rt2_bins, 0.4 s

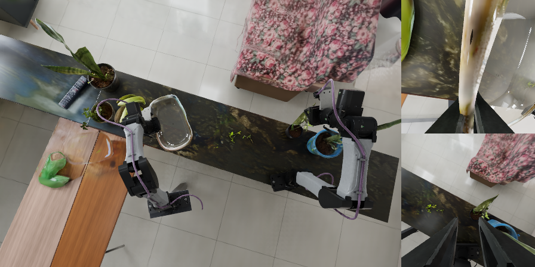R 277 -353 304, 44 3 -90, -1 -100 -4, 34. L 373 296 73, 6 -33 -94, 11 -94 34, 7. Camera 145 124 1134, 15 -3 -99, -19 -98 0

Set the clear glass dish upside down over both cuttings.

0 128 128 128 128 128 128 157 120 93 145 122 95 105 255
